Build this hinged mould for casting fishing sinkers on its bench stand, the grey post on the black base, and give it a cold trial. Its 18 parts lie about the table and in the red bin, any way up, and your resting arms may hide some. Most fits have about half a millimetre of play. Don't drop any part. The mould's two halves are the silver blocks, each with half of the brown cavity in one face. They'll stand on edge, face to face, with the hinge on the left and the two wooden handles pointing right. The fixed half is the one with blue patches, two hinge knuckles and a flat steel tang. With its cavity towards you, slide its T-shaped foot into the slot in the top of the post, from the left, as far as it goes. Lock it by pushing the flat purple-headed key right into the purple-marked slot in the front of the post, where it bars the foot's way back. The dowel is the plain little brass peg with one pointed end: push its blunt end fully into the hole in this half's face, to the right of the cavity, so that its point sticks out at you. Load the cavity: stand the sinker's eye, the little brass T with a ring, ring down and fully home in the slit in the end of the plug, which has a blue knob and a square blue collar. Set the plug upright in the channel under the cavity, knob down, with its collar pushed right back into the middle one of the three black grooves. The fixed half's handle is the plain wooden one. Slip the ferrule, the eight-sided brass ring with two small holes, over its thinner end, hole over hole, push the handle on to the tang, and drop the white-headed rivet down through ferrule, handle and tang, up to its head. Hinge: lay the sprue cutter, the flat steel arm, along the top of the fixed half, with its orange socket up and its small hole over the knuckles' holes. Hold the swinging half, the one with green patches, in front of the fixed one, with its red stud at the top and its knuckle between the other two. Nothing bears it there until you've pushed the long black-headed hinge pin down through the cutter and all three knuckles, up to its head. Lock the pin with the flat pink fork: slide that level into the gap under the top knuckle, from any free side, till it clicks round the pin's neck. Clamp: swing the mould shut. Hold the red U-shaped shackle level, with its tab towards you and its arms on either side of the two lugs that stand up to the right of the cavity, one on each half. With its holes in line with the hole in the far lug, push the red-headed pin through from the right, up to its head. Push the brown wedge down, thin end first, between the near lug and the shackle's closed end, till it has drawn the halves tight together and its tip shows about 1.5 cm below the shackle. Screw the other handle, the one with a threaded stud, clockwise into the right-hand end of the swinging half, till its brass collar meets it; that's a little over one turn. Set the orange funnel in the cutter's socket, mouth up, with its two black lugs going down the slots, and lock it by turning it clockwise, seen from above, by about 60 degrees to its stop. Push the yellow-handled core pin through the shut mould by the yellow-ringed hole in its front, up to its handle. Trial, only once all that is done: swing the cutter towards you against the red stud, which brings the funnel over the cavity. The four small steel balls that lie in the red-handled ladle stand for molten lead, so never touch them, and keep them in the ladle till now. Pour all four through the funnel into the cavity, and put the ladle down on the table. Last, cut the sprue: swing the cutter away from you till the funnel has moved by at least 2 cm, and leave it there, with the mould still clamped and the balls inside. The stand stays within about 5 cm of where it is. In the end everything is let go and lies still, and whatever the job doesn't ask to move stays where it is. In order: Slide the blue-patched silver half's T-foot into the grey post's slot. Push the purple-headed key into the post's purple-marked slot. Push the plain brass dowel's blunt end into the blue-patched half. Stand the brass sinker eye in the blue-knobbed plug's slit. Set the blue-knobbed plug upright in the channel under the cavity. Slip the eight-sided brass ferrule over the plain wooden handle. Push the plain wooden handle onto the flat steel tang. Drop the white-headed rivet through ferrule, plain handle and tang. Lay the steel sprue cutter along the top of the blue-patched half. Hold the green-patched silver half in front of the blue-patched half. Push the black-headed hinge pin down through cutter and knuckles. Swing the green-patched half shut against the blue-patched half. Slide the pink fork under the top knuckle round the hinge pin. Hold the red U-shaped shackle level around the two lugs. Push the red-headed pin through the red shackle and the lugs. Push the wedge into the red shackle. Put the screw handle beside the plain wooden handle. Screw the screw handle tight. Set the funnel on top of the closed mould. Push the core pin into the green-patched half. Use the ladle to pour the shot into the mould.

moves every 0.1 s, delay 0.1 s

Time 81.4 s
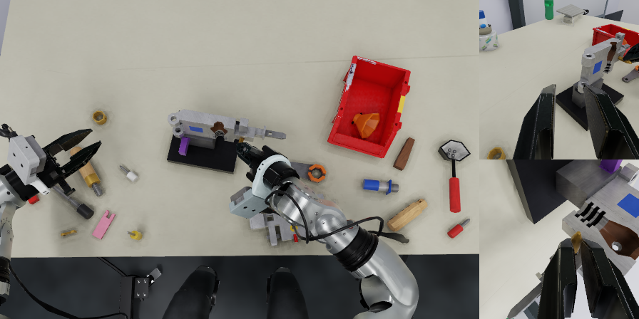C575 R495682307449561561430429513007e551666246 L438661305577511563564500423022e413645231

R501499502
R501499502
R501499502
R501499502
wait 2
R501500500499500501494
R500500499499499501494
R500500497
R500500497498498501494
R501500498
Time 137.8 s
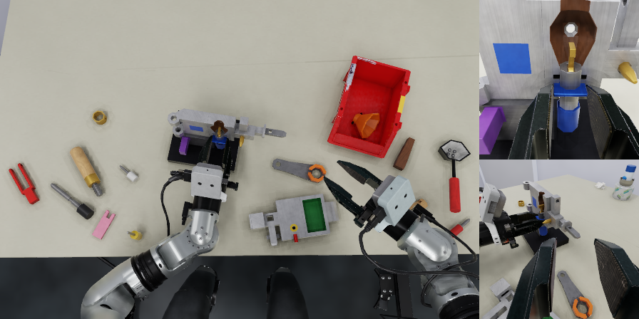C575 R530661290427512567568498574031e566630220 L485685312517501599599501483027e441682240

L500500500500500500508
hold
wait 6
L499501495
L499501492
L500500489
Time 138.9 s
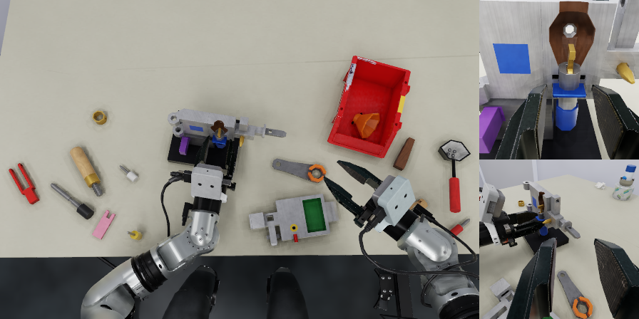C575 R530661290427512567568498574031e566630220 L486685311517501599599500483036e441682240

L499499490
L499499491
L499499491
L499500491
L499500494
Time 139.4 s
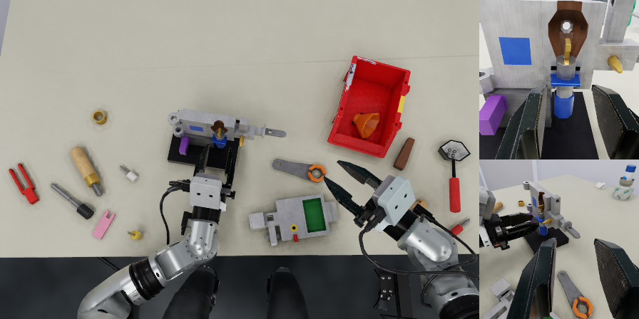C575 R530661290427512567568498574031e566630220 L485685308517501599599499483036e439683238

L500500497
hold
hold
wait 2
L508497498500500500469
L514495498500500500469
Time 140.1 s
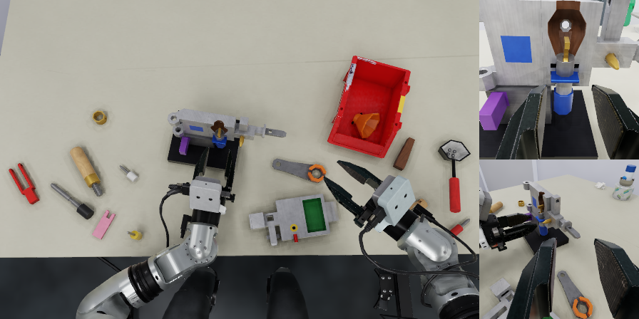C575 R530661290427512567568498574031e566630220 L485685306517501599599500483030e439683237

L517494498500500500482
L511495499
L509496499
L509496499
L510496499501501501505
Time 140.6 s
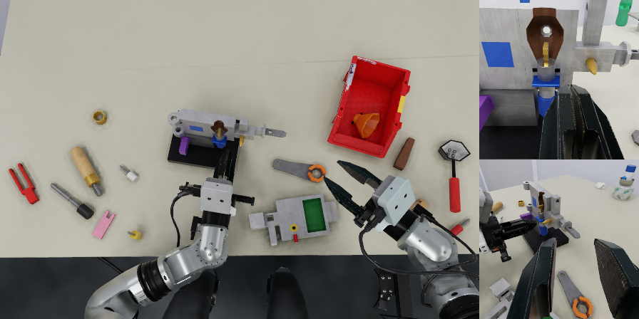C575 R530661290427512567568498574031e566630220 L490683305517501599599500483001e442684238

L510496499501501500505
L510496499
L510496500
L508498500
L505499500
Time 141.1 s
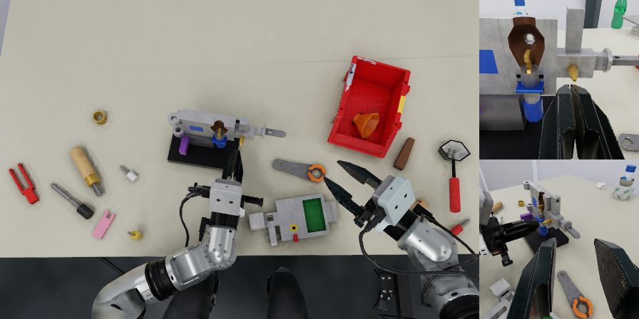C575 R530661290427512567568498574031e566630220 L494682305517501599599500483002e445684240

L502499500
L502499501
L502499501
L502499501
hold
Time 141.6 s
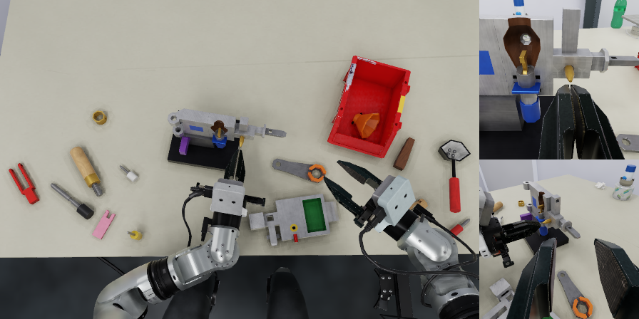C575 R530661290427512567568498574031e566630220 L494682305517501599599501483002e446684240

hold
L501498501500500500496
L501498502
L501499503
L500500503
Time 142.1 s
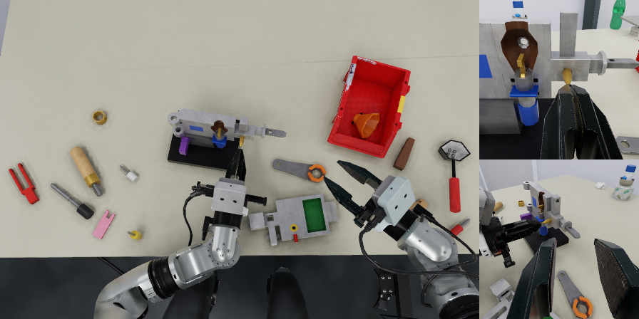C575 R530661290427512567568498574031e566630220 L495681305517500598598501483000e446684240

L500501504
L500502504
L500502504
L499501504
L499501503
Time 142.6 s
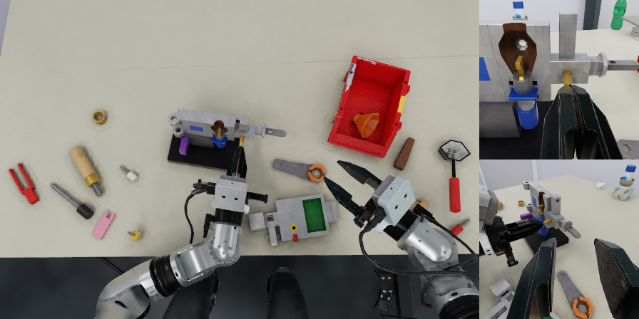C575 R530661290427512567568498574031e566630220 L495681306517500599599501483000e447684241

L499500503
L499501502
L498501502
L498501502
L498500502
L498500501
L498500501
R497502496501495494511 L499501494500500500540
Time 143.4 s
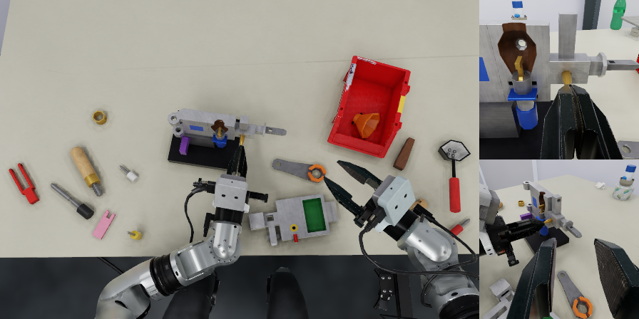C575 R530661290427512567568498574031e566630220 L495681306517500598598501483000e447684241

R495503492502490488511 L499501486500500501540
R494505489503486483506 L488501481498499501531
R496505490503487482500 L480499480495498501511
R499507491503488481500 L469500491492497501500
R502507492502489481500 L464501502489497500500
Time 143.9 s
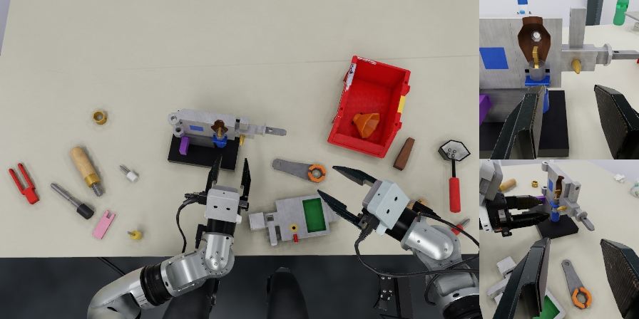C575 R528664287421524556555486583041e566629219 L491681301516504599599502484041e442684238

R503505495502492486500 L471502506491498500500
R505505496502493487500 L471504505490498499500
R506506495502493485500 L467507504489498499500
R506504497501494487500 L469507503491498500500
R508504497501494486500 L469506502492499499500
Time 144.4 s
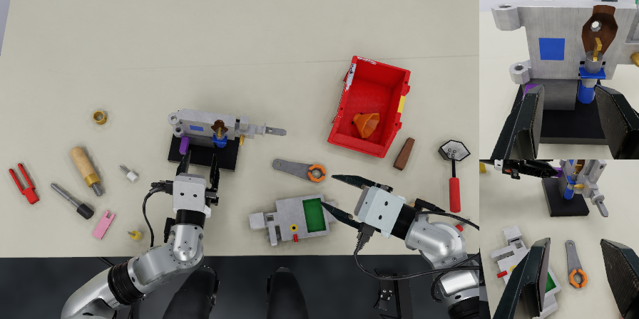C575 R529667283422542546539475589041e566628219 L476683304512517598599501488041e433679236

R510505498501494485500 L465506501492499499500
R510505498501495486500 L466505501492498500500
R511505498501496486500 L466502503494497499500e485489487
R511506498500496486500 L464502504495497499500e486489486
R512507498500496486500 L457503505495496500500
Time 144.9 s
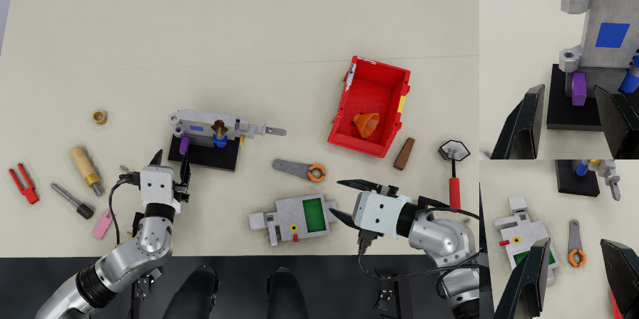C575 R533670281428557539526469592041e565627218 L463685305510528595599500489041e425674233

R513508498499496485500 L456500509496496500500
R513509497499496485500 L456498511497495499500
R513509497499496485500 L457498512498495499500
R514510496499495485500 L457497513499495499500
R515511496498495484500 L456495516500495499500
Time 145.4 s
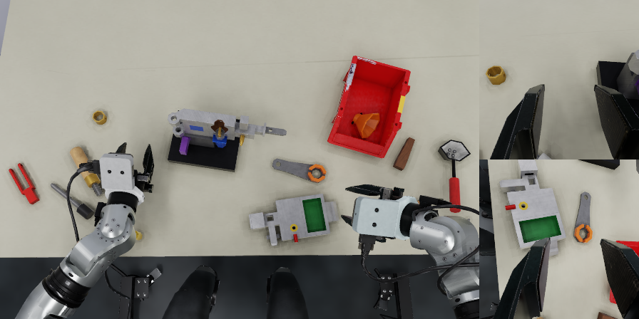C575 R538674279439572533513468594041e565627218 L446686309506534594600500494041e419668229

R514510497498496486500 L460494515500495500500
R516512496498496485500 L461493518500496501500
R517514495497495483500 L461491520500497502500
R514511496498495486500 L467493516500497502500
R516513496497495485500 L469498514497499502500
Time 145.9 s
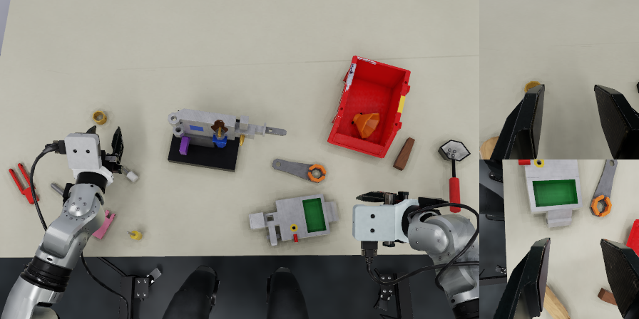C575 R544679276453585526501471596041e565627218 L433685317503534594600500497041e418664231

R518514495497495483500 L469500515495501503500
R522518493496494479500 L471507515491504503500
R524518493496493478500 L475516511488506502500
R522517494497493480500 L483529505489505501500
R520515495497494482500 L488539501492503500500
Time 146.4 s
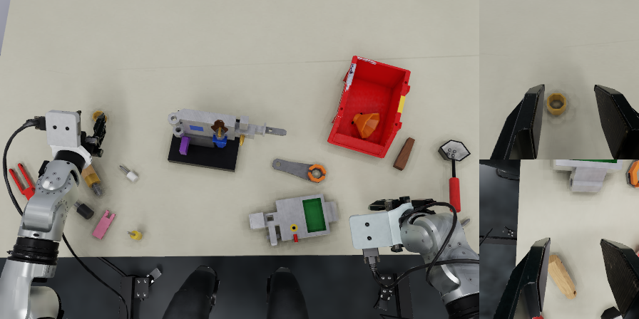C575 R553686273477596516484480597041e566628220 L425687325509543590599501489041e419661238

R516513495498495485500 L494538499495502499500
R517514495498493484500 L493519500
R519516494498492482500 L492503501
R519516496499490480500 L493496501
R517515497499490480500 L494496501
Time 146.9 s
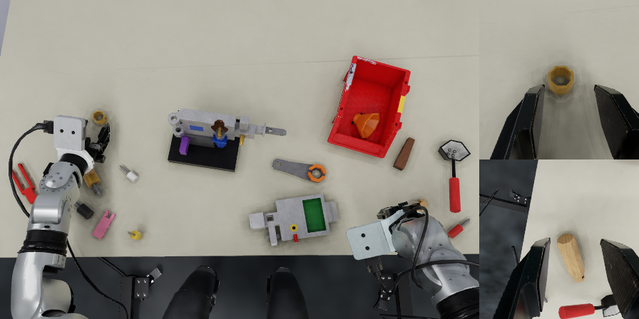C575 R560692270500599511470490595041e566629221 L424699324513549586599499486041e421664241

R512509499500493486500 L494496501
R511508500501493486500 L494496501
R511506501502492486500 L495496501
R509506502503493487500 L497496501
R508504504504492487500 L497497501
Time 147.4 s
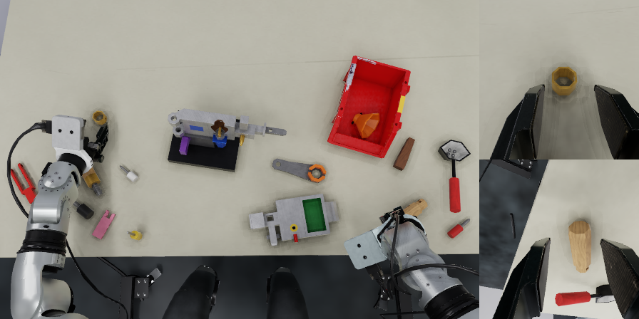C575 R565696269519598512458497591041e566631222 L423699324512549586599499486041e421663241

R508503506506491486500 L498498500
R506502506505492488500
R503499507507492488500
R502498509508491488500
R502498507507493489500
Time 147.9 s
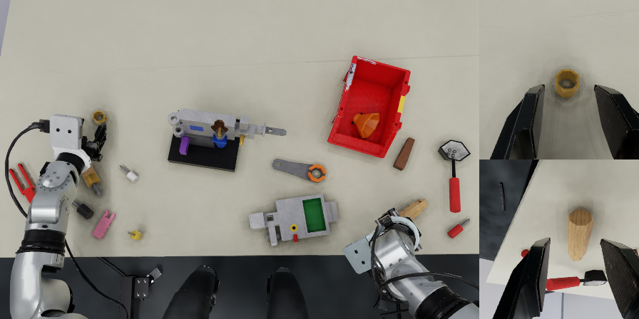C575 R567697271535591522447500585041e567633223 L422698325512548587599500487041e421663241

R501498505505496494500
R500499502502498497500
hold
hold
hold
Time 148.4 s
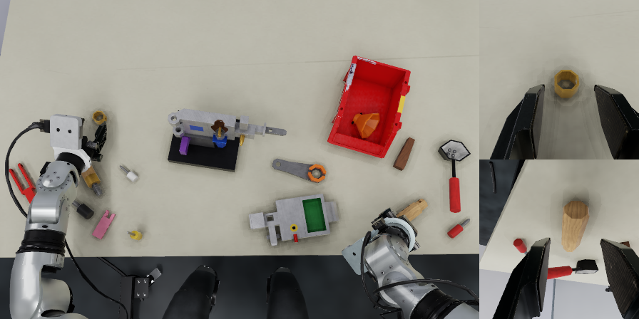C575 R568697273540587528443500582041e567634224 L423698325512548587599500487041e421663241

hold
hold
R502508502
R503514503
R505516504500500501500
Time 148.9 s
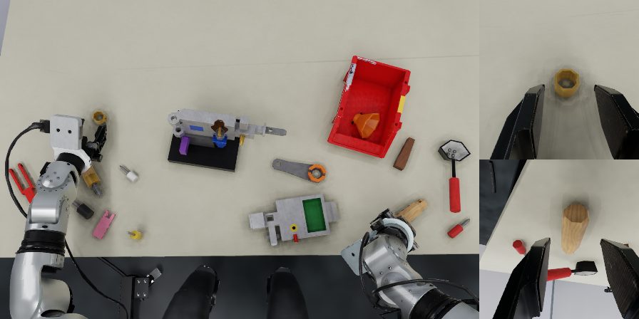C575 R567698273540587528442501582041e567635224 L423698325512548587599500487041e421663241

R506512504
R505508503
R504507503
R504506503
R504507503
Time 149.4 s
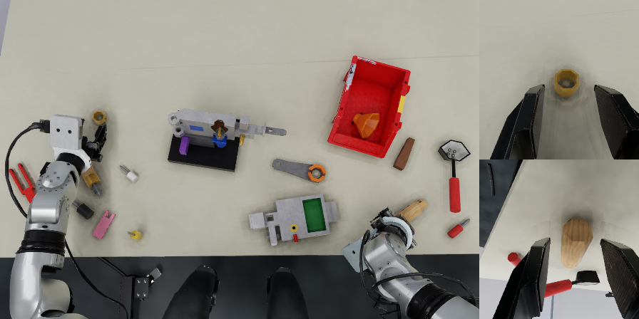C575 R569703274540588528442500582041e567638226 L423698325512548587599500487041e421663241

R504508503
R504507503
R503504502
R502501501
hold
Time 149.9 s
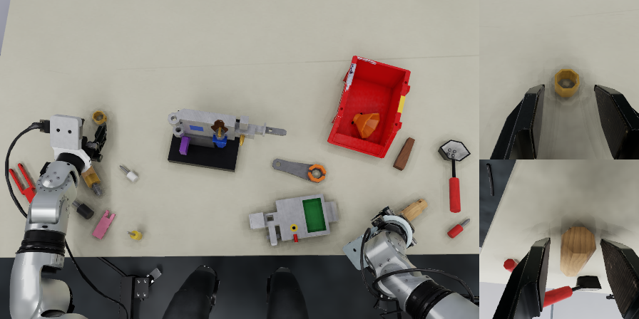C575 R570706275540588528442500582041e567640227 L423698325512548587599500487041e421663241

hold
R501500500500500500469
R501500500500500500469
R501500500500500500481
R501500500500501500488
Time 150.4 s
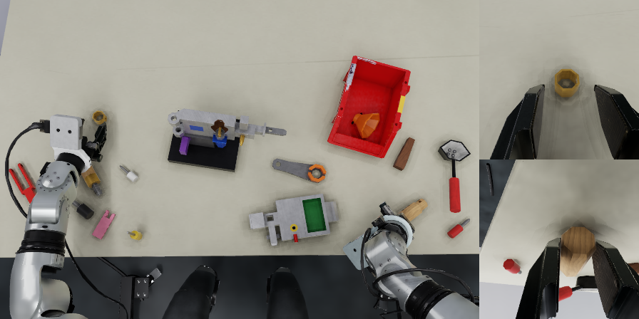C575 R570706275540587528442500582024e567640227 L423698325512548587599500487041e421663241

R500500500500501500488
R500500500500501500488
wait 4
L500506505499500501500
L500511508
L500515510498499501500
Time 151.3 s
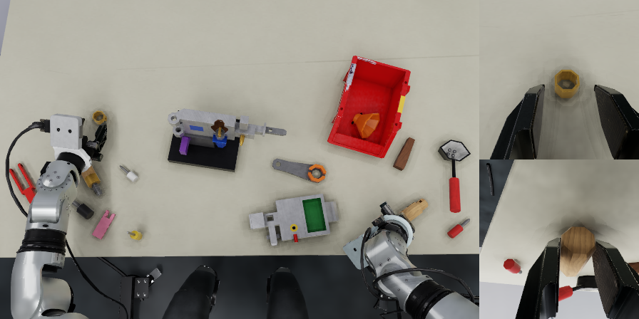C575 R571706275540587528443500582024e567640227 L423699325512548587599500487041e422664242

L501515507
L501512506
L501509506
L502507507
L502506507
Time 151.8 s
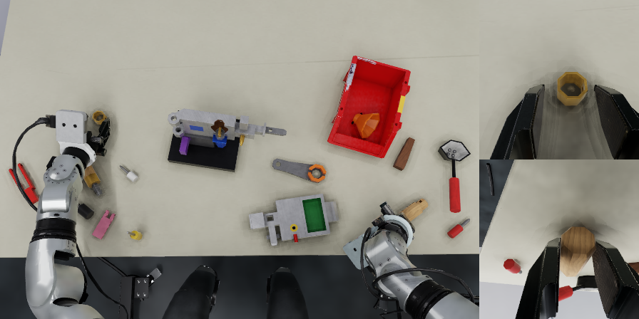C575 R571706275540587528443500582024e567640227 L422703328510549586599500488041e426665246

L502506507
L502506506
L503505504
L503503502
L503502501
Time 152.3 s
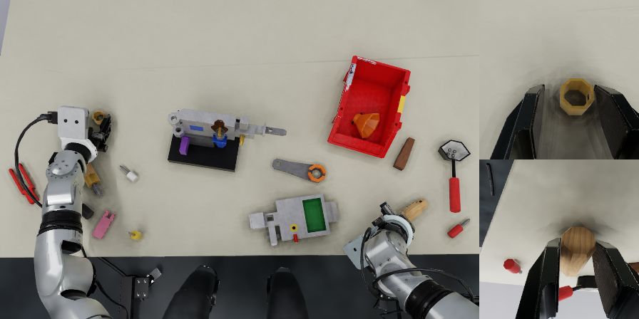C575 R571706275540587528443500582024e567640227 L422705331510549587599500489041e429665250

L504501502
L504501502
L505501501
L504501501
L503500501
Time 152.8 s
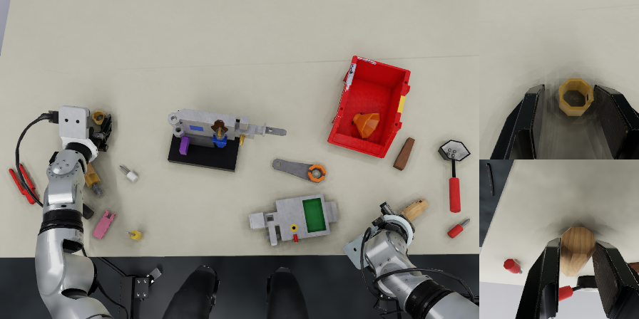C575 R571706275540587528443500582024e567640227 L423705331510549586599500488041e429665250

hold
hold
hold
L500500500500499500469
L500500500500499500470
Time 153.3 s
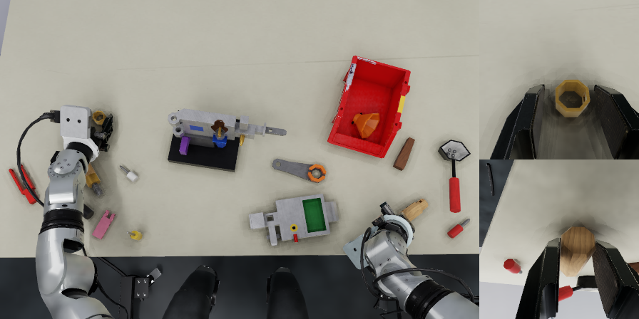C575 R571706275540587528443500582024e567640227 L423705331511550586599500488035e429665250

L500500500500500500482
L500501499500500500487
L500501499500500500487
L500500500500500500487
hold
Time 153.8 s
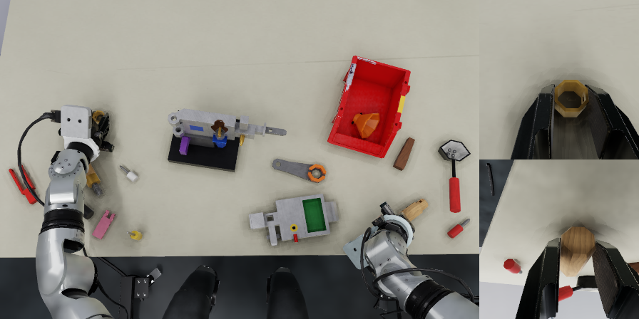C575 R571706275540587528443500582024e567639227 L423705331510549586599501488024e429665250

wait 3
R494482504502497502490 L499487496
R488465509504494504490 L498475493
R478461513508488505490 L507476489501503506490
R469470515509485507490 L517485488501506511490
R476484511506488506490 L516493492501506509490
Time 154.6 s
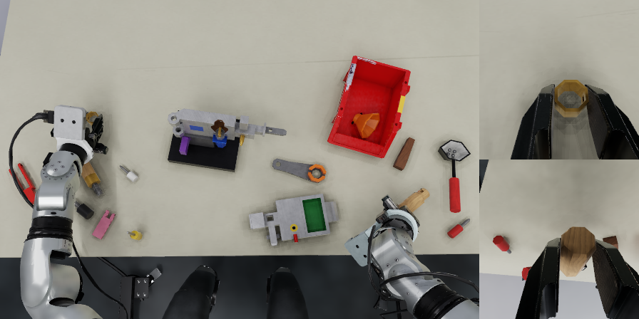C575 R568696278536587534439495579024e567634224 L422700329509550586599504488024e425663246

R476483511507488505490 L516494492502507512490
R473481511508486505490 L515497490503507515490
R478484509507489504490 L511497491502506513490
R475484508507487504490 L514494492505506514490
R471482507508485504490 L515493490506506516490
